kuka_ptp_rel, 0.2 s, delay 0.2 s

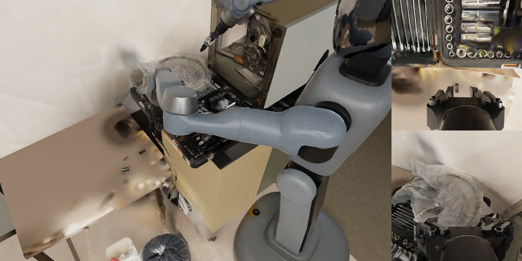R joints -108 -54 66 91 147 -28 24, 656 -213 224, 54 9 -84, 14 -99 -1, 103. L joints -31 -65 84 -63 -5 26 68, 621 219 1, 13 23 -97, -96 28 -6, 35. Camera -38 734 941, 42 -52 -75, -78 -62 -1

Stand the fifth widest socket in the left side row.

L: PTP_REL {A1 1.65, A2 -1.62, A3 1.16, A4 2.28, A5 1.04, A6 0.76, A7 -1.05}
L: GRIP(34.6)
